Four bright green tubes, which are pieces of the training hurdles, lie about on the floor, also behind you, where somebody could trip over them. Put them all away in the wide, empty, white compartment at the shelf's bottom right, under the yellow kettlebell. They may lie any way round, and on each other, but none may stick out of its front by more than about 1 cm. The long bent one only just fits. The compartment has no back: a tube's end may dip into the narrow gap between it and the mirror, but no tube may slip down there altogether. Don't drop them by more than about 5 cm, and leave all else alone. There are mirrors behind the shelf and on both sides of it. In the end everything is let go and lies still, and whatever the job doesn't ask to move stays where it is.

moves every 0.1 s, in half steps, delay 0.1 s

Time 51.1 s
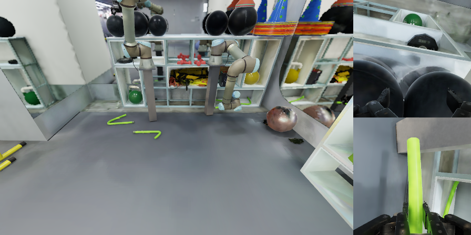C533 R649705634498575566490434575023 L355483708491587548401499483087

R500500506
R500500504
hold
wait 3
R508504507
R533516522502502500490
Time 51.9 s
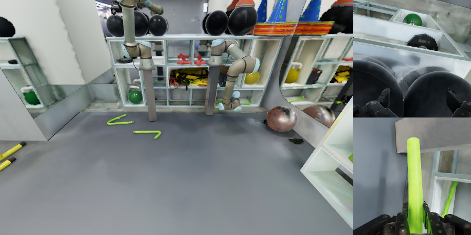C533 R650705634497575566490434574023 L355483708491587548401499483087

R565532546504504498490
R595546576506506496490
R611554607510508497490
R617556640514510497490
R611554670520510499490
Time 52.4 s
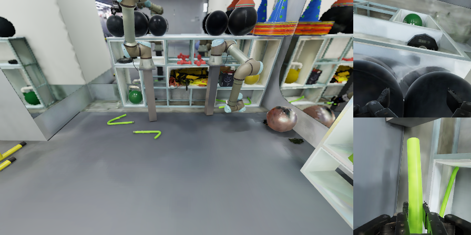C533 R665713647501572569492431572023 L355483708491587548401499483087

R591548694524508504490
R566540711530506508490
R538530713531506510490
R511520705531504514490
R488512684527502516490
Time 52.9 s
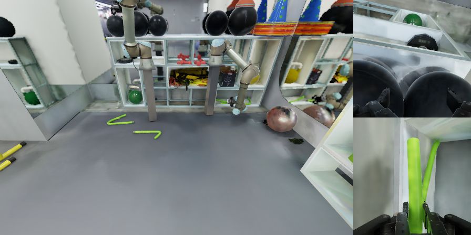C533 R684723695503555583499417555023 L355483708491587548401499483087

R474506653523500516490
R471502612519500513490
R479500569511500509490
R490500529506500504490
R500500506
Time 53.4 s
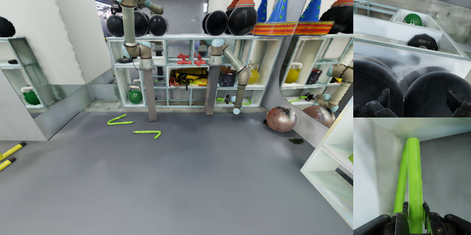C533 R679725724499542591509410542023 L355483708491587548401499483087

hold
hold
hold
R502506502
R502512504
R500518506
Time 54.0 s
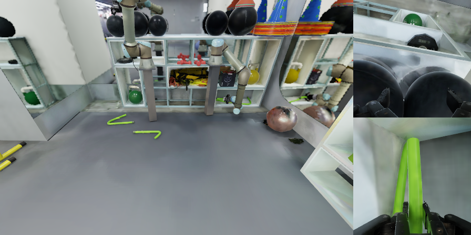C533 R680725724499542591509409542023 L355483708491587548401499483087

R500516506
R500514506
R500512506
R500512504
R500510504
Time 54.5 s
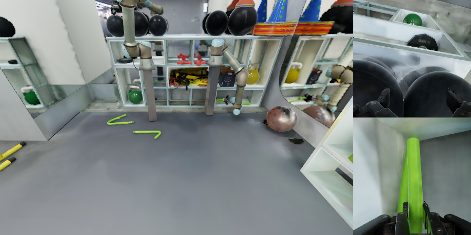C533 R680729725499542591509409542023 L355483708491587548401499483087

R500508504
R500508504
R500508504
R500508504
R498506504
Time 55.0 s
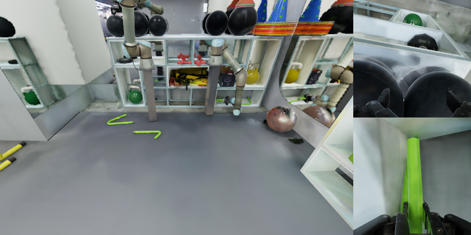C533 R680730726499542591509409542023 L355483708491587548401499483087

R500504502
R500504502
R500506502
R498506502
R500504502
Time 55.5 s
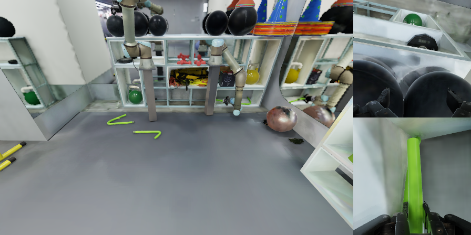C533 R680732726499542591509409542023 L355483708491587548401499483087

R500504502
R500506504
R500506502
R500504502
R500504502
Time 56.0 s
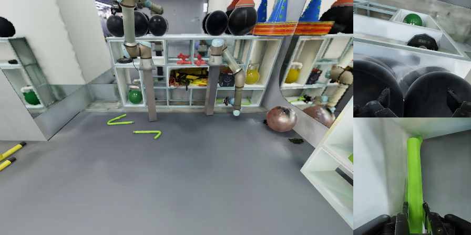C533 R680733727499542591509409542023 L355483708491587548401499483087

hold
hold
hold
hold
R500500500500500500515
